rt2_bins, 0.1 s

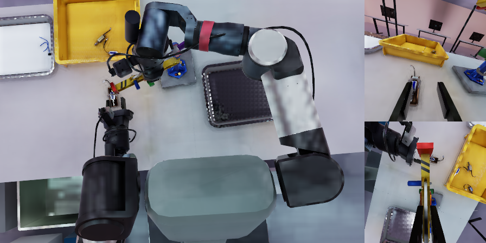R 341 143 257, -7 20 -98, 93 36 1, 9. L 284 286 73, 98 3 -22, 8 -98 20, 45. Camera 64 52 1138, 11 -1 -99, -8 -100 0

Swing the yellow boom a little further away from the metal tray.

0 128 128 128 128 128 128 204 127 132 125 137 131 127 3
